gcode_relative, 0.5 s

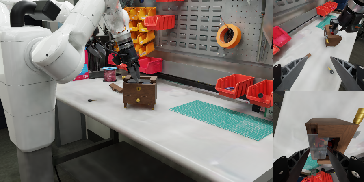R 504 -28 144, 19 -27 -94, 81 58 0, 48. L 493 238 222, 35 -57 -74, -86 -52 0, 68. Camera -434 -978 471, 67 69 -28, 72 -70 0

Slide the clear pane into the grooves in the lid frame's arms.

T1 G91 G1 X4.9 Y4.2 Z0.2 A0.0 B0.0 C0.0 S5.4
T2 G91 G1 X0.0 Y0.0 Z0.0 A0.0 B0.0 C0.0 S66.7
